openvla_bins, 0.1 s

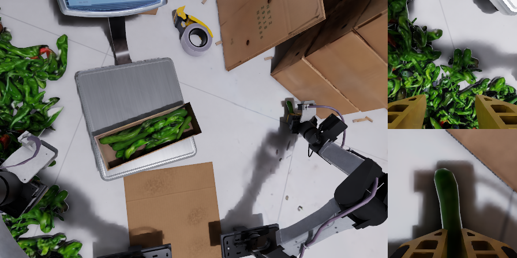R 409 -55 979, -13 -54 83, 99 -10 10, 9. L -355 113 501, -26 11 96, 81 57 15, 44. Camera 851, 25 -11 -96

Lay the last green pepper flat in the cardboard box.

130 131 109 128 128 127 17 128 128 128 128 128 128 118
